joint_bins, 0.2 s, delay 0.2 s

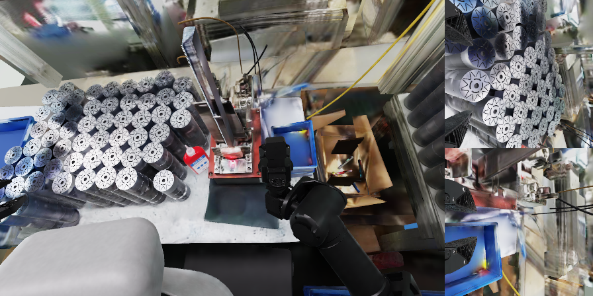R joints -3 -42 14 -136 -75 48 -54, 475 -194 188, 81 5 -58, 7 -100 0, 36. L joints 35 37 79 -119 15 50 -90, 261 560 331, 71 -39 -58, -46 -89 3, 92. Camera 153 -203 905, 38 22 -90, 10 -97 -20

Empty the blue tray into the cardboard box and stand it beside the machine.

128 128 128 127 128 128 128 101 128 128 128 128 128 128 128 255
